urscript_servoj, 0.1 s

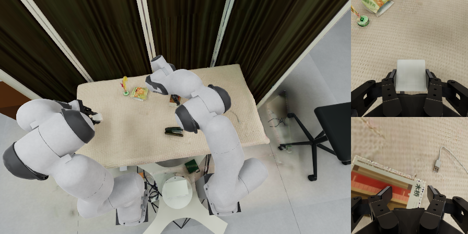R joints 26 48 -5 -85 -7 105 65, 560 -59 28, -36 -33 -87, -92 -4 39, 62. L joints 17 14 18 -132 -44 125 95, 440 443 110, 16 -50 -85, -96 -30 0, 45. Camera -22 -8 1104, 39 -2 -92, -9 -100 -1
servoj([0.4481, 0.8393, -0.0787, -1.4774, -0.1185, 1.8342, 1.1273]) # right
rq_move(69) # right
servoj([0.3050, 0.2374, 0.3098, -2.3007, -0.7606, 2.1804, 1.6580]) # left
rq_move(119) # left

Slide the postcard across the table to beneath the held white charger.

servoj([0.4805, 0.8325, -0.0577, -1.4926, -0.1026, 1.8348, 1.1734]) # right
rq_move(70) # right
servoj([0.3384, 0.2698, 0.3316, -2.2537, -0.7512, 2.1439, 1.6651]) # left
rq_move(239) # left
